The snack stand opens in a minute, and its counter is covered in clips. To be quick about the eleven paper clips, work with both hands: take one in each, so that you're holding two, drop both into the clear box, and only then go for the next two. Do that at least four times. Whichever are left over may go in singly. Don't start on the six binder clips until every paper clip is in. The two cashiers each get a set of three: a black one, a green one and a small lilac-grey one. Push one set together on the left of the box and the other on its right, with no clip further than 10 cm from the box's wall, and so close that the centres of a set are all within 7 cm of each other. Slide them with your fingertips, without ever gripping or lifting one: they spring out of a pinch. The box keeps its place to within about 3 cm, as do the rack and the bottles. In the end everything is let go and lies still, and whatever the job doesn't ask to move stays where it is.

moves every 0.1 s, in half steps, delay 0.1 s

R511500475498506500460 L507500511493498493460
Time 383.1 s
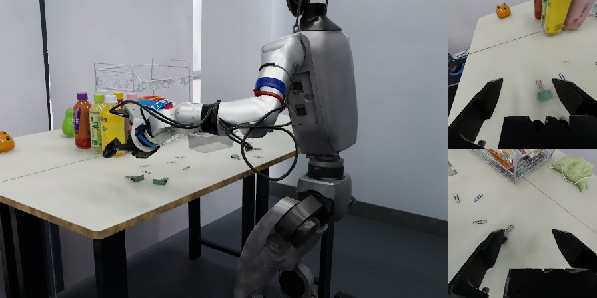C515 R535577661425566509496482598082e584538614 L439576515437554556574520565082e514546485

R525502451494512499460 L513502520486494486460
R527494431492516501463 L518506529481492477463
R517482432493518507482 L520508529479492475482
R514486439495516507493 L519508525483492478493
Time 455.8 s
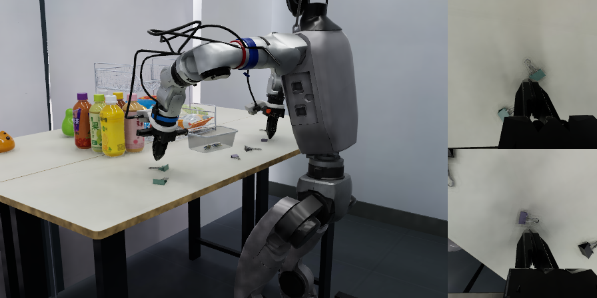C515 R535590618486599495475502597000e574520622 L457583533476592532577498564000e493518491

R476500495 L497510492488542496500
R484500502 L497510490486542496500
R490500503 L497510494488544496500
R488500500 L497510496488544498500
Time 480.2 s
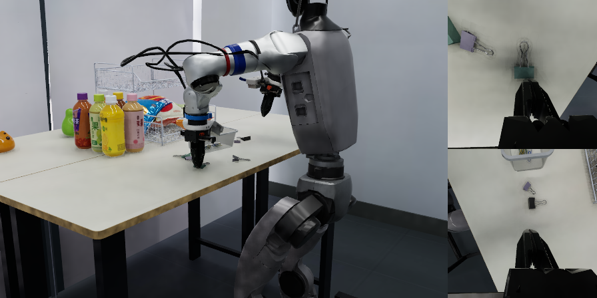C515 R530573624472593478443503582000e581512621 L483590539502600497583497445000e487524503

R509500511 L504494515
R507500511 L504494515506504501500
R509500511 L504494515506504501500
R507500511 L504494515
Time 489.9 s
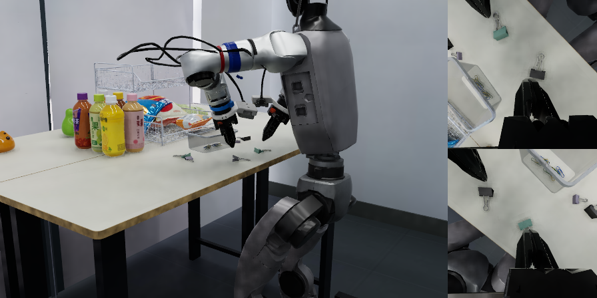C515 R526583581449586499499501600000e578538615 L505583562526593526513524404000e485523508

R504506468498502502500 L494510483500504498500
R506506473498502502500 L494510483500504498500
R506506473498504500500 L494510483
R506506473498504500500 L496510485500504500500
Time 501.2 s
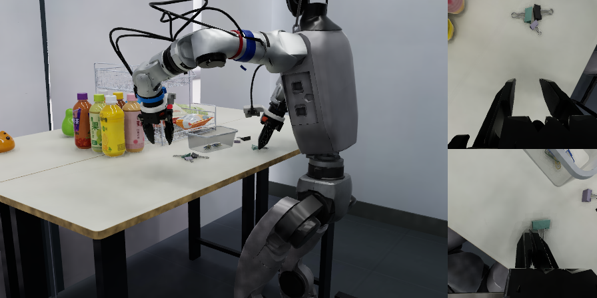C515 R524590585459591498499502600000e571535617 L461573532511594533596498471040e492512493

R483498564
R481498564
R478498572
R481498568
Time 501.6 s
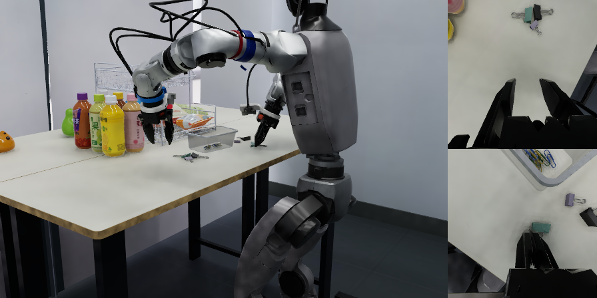C515 R521590594460592496498503600000e572530619 L461573532511594533596498471040e492512493

R484498562
R484496558
R483494564
R485494554
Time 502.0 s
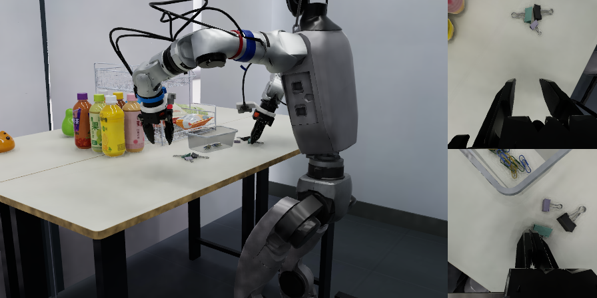C515 R519590603460592496498503600000e572527620 L461573532511594533596498471040e492512493

R498474530
R511452511
R510458499
R500476498e510500499
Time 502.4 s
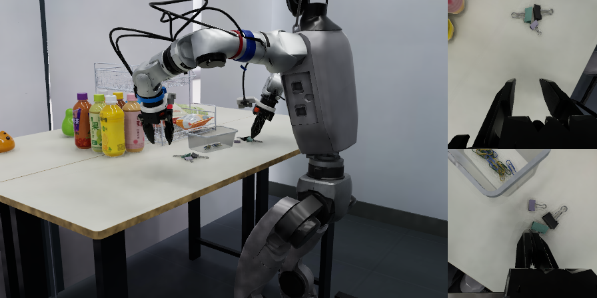C515 R520586607460592498499502600000e574524621 L461573532511594533596498471040e492512493

R495490505e502508498
R495494509
R492492511
R493494509
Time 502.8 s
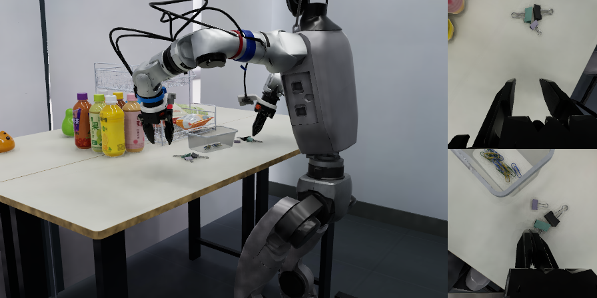C515 R521585606460592497498503600000e575524621 L461573532511594533596498471040e492512493

R495494509
R497496508
R497498504
hold
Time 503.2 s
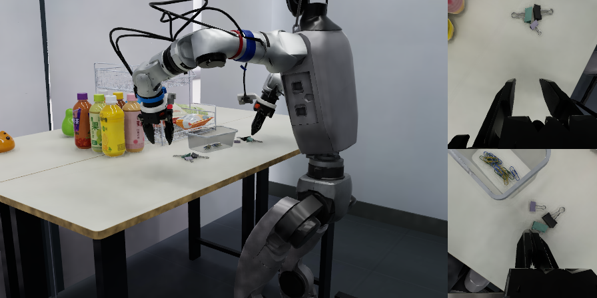C515 R520584607459591498499502600000e575524621 L461573532511594533596498471040e492512493

hold
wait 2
R515490524
R532480549
R535478553
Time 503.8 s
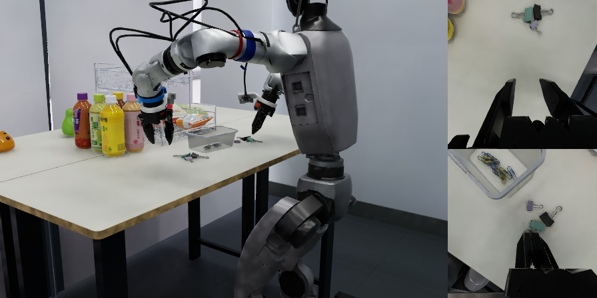C515 R521583610459591498500502600000e577522621 L461573532511594533596498471040e492512493

R536480549498498500540
R536478551498498500540
R535480555500500500530
R535480555500500500510
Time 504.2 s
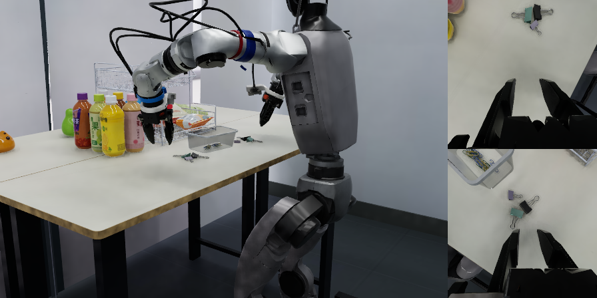C515 R528578620460591498500502600035e583514620 L461573532511594533596498471040e492512493

R537482555
R537482555
R526490536
R522496531
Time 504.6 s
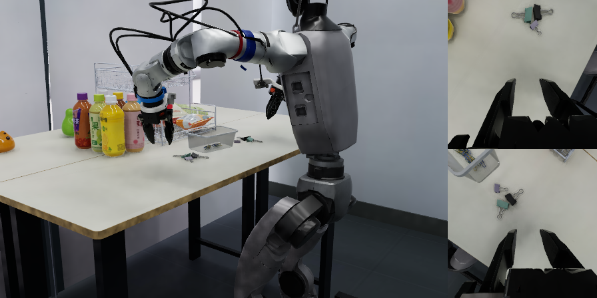C515 R533575629459591498499502600040e587510619 L461573532511594533596498471040e492512493

R524498529
R526498532
R523500527
R519500523
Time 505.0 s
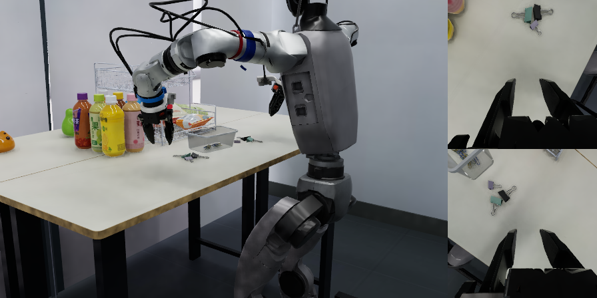C515 R536573634459591498499502600040e588508618 L461573532511594533596498471040e492512493

R519500521
R520500519
R520502519
R518502518
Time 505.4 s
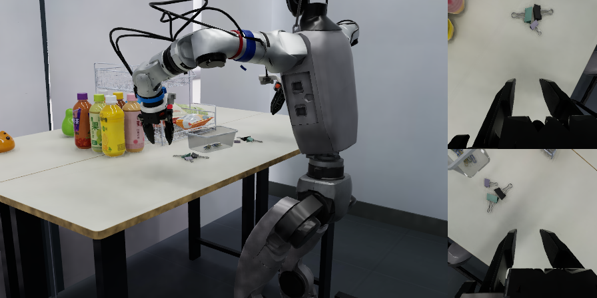C515 R538573637458591498499502600040e589508618 L461573532511594533596498471040e492512493

R516502516
R515502512
R511504508
R511504506
